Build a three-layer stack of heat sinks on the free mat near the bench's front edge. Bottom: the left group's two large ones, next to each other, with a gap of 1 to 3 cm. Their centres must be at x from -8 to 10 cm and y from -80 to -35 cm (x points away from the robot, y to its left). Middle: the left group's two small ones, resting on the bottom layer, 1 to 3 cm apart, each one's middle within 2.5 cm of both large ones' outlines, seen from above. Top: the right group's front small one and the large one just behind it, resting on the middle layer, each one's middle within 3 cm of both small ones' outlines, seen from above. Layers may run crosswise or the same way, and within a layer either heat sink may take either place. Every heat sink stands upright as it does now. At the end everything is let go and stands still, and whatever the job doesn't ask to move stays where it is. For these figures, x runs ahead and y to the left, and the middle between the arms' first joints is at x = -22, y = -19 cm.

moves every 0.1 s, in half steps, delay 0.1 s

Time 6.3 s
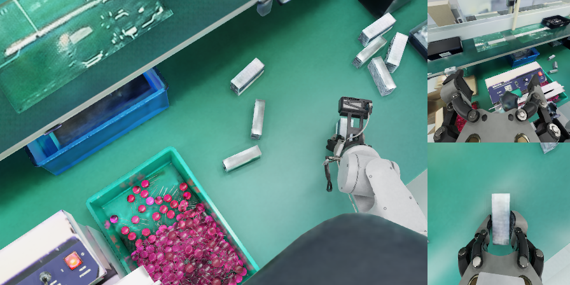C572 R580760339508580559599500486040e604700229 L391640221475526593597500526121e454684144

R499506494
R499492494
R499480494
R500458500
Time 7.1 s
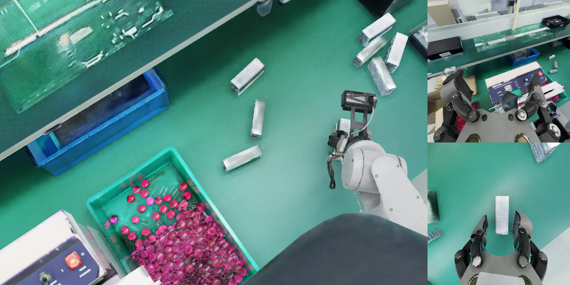C572 R579752339507581558599500487064e605700231 L391640221475526593597500526121e454684144

R439494548497472498540
R414498566492462497534
R404498577491458496521
R396492585493456495507
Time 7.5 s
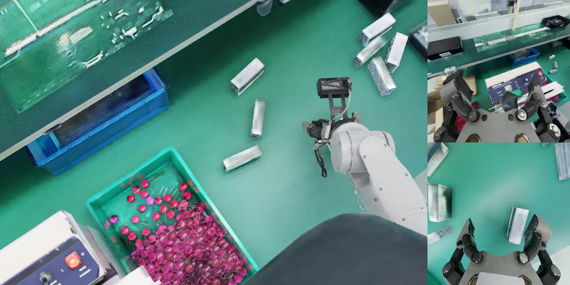C572 R566751347496584554600499508116e605702244 L391640221475526593597500526121e454684144

R396494585493456495500
R396494585492456497500
R398494585491456496500
R400494586491456496500
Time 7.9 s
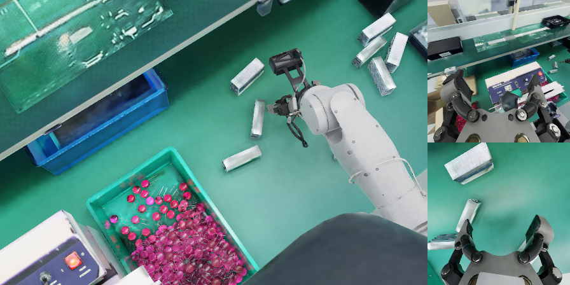C572 R544751363482588545591498540119e597701268 L391640221475526593597500526121e454684144

R398494585491456496500
R413492575492464497500
R422490565494468498500
R451494541497480498500
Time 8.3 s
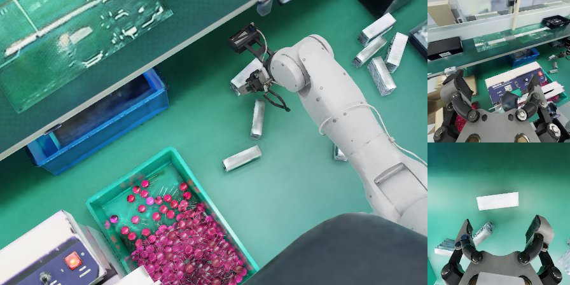C572 R526751377473591532575499566119e585693289 L391640221475526593597500526121e454684144

R472494522498492499500
R490500507
R496502502
hold
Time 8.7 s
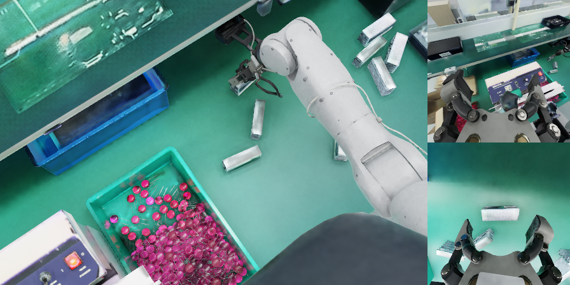C572 R521750382471591530571500570119e579688295 L391640221475526593597500526121e454684144

hold
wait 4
R501514498
R502528497
R505544493498498499500
